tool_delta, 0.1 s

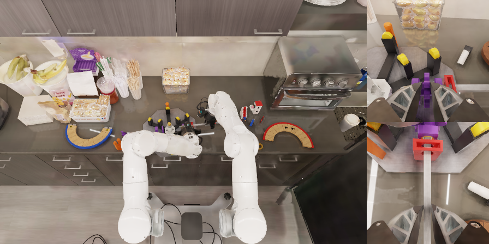R 129 1180 698, -19 98 8, -12 -10 99, 10. L 10 1166 677, -10 58 81, 99 1 12, 11. Camera 1234, 0 86 51, 100 1 0

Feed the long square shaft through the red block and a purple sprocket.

R500500500500500500498 L500500500500500500499
